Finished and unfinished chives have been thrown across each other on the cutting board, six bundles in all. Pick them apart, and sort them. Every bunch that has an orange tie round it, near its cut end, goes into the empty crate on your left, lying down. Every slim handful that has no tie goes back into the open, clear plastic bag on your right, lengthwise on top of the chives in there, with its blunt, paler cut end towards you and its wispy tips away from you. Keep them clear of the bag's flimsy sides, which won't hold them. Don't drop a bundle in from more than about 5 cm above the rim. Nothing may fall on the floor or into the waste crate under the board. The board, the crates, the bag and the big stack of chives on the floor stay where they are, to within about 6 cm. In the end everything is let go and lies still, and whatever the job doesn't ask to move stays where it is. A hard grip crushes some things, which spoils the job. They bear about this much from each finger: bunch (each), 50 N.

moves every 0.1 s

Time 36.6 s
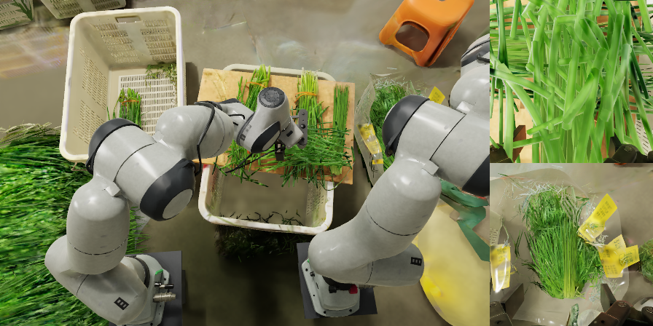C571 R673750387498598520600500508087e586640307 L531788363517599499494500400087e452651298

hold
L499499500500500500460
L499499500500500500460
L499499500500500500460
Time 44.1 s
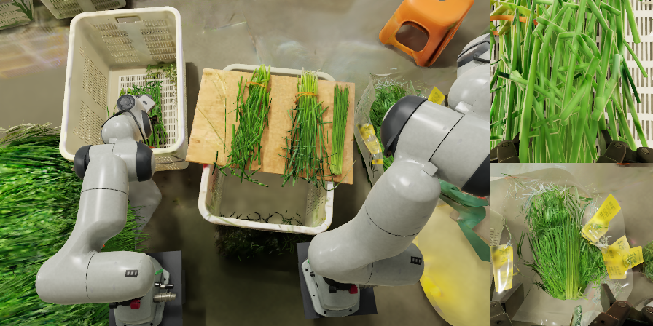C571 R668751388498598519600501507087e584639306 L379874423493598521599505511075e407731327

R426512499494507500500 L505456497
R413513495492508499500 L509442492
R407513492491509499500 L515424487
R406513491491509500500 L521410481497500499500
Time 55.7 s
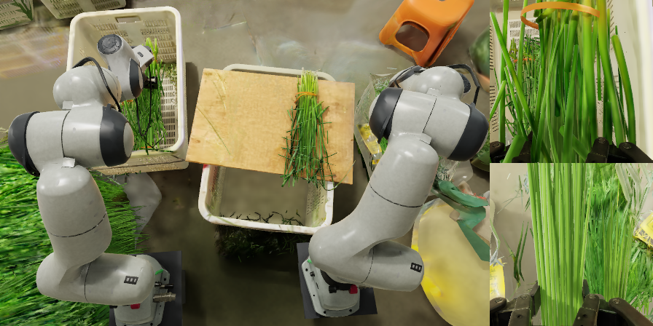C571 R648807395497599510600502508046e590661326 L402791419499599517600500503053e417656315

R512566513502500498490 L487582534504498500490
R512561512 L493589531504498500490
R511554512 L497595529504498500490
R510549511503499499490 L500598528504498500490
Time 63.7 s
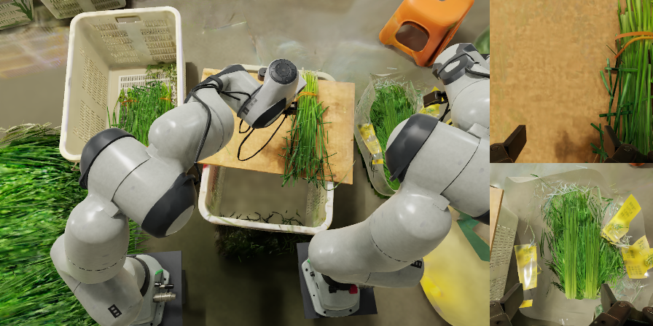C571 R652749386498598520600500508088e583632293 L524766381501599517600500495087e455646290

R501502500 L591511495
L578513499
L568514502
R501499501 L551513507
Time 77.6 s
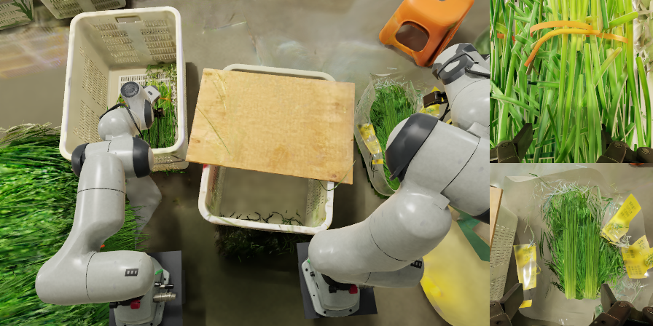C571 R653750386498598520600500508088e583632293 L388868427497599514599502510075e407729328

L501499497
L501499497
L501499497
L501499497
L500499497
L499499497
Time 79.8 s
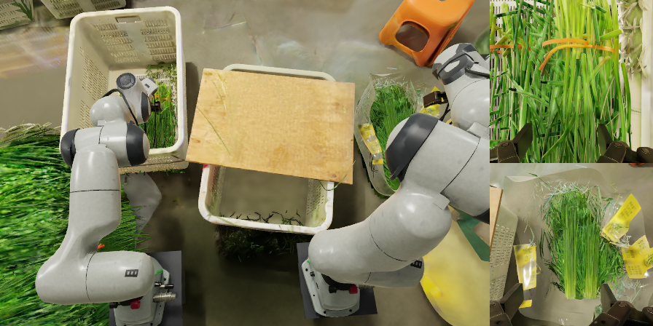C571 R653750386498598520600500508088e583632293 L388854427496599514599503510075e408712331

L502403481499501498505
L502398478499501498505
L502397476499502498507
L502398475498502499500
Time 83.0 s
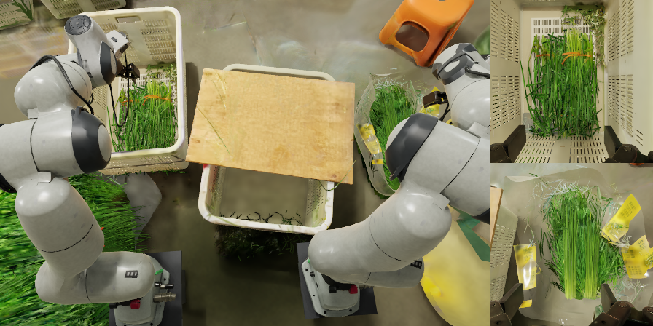C571 R653750386498598520600500508088e583632293 L389770416498599514600501509088e410646305

L501499499
L501499499
L501499499
L501499499
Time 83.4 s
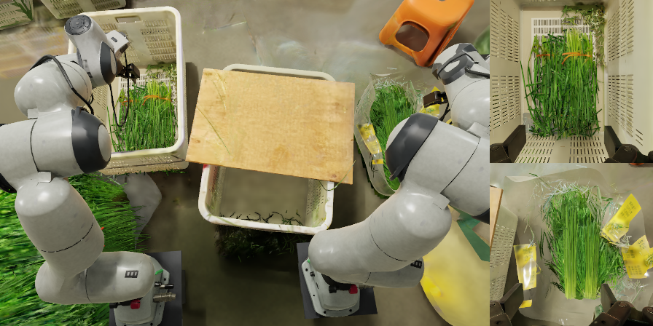C571 R653750386498598520600500508088e583632293 L389770416498599514600501509088e410646305

L501499499
L501499499
L501499499
L501499499
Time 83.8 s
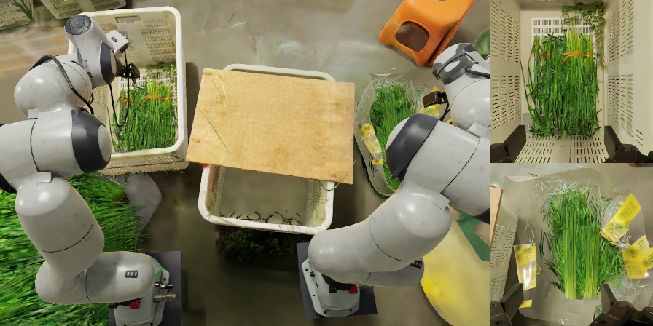C571 R653750386498598520600500508088e583632293 L389770416498599514600501509088e410646305

L501499499
L501499499
L501499499
L501499499
L501499499
L501499499
done
